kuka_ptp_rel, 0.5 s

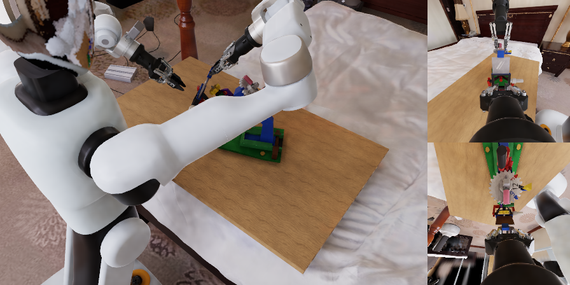R joints 50 69 -81 62 -114 2 84, 494 49 386, -34 58 -74, -86 -51 0, 26. L joints -33 -5 66 -123 -73 32 23, 438 139 311, 42 -67 -61, -85 -53 0, 22. Camera -198 -616 1003, 52 49 -70, 69 -72 0

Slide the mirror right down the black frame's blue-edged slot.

R: PTP_REL {A1 0.12, A2 0.65, A3 -3.28, A4 0.32, A5 2.75, A6 -2.32, A7 -1.49}
R: GRIP(0.0)
L: GRIP(21.9)
